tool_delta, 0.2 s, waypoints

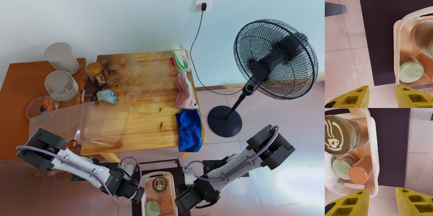R 102 887 33, -24 97 0, 97 23 7, 30. L -148 898 49, 11 99 -5, 99 -10 5, 30. Camera 900, 0 89 47, 100 0 0

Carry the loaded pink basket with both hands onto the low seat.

R491480496508498499499 L488537486484495496499
